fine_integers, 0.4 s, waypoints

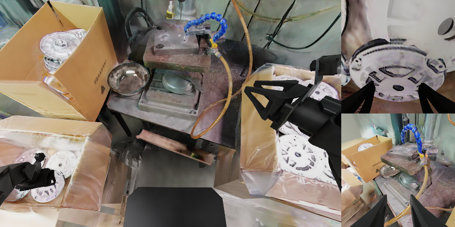R 445 -166 398, 77 60 -23, 59 -80 -13, 35. L 286 584 -75, -15 4 -99, 20 -98 -7, 63. Base. Camera 218 25 668, 51 0 -86, 1 -100 0
44530,-16562,39761,-20700,-5560,-15612,3472,28644,58361,-7481,-30649,-3100,2181,6289,0,0,0

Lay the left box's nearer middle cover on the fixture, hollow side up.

42433,-8475,41206,-18707,-3793,-17228,3528,28643,58371,-7476,-30647,-3100,2181,6439,-1,0,-6
